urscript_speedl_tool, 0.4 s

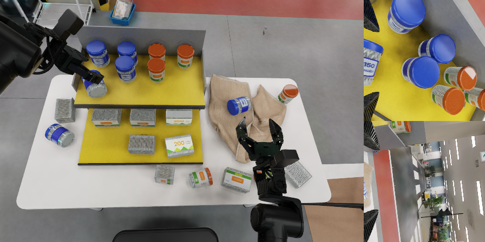R 300 656 361, -3 0 100, 99 15 3, 95. L -258 630 502, 39 84 38, 68 1 -73, 94. Camera 866, 5 89 44, 100 -6 0

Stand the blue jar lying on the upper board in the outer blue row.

speedl(in_tool([0.000, 0.000, 0.000, 0.00, 0.00, 0.00]), a=5) # right
rq_move(0) # right
speedl(in_tool([-0.056, -0.007, -0.024, -0.23, -0.15, 0.35]), a=5) # left
rq_move(1) # left
